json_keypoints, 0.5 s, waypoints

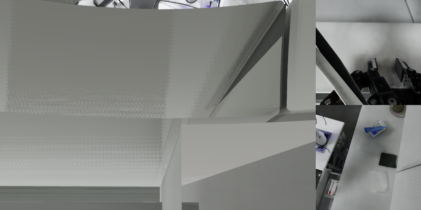R 492 191 -98, -5 59 -81, -100 -8 0, 35. Camera 251 711 1371, 2 -22 -97, -100 -7 0
{"arm": {"points": [497.6, 121.1, -0.9, 519.7, 193.5, -98.0, 464.5, 189.3, -97.9]}}

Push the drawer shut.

{"arm": {"points": [499.5, 195.7, -7.6, 522.2, 266.0, -106.1, 467.3, 262.2, -106.0]}}
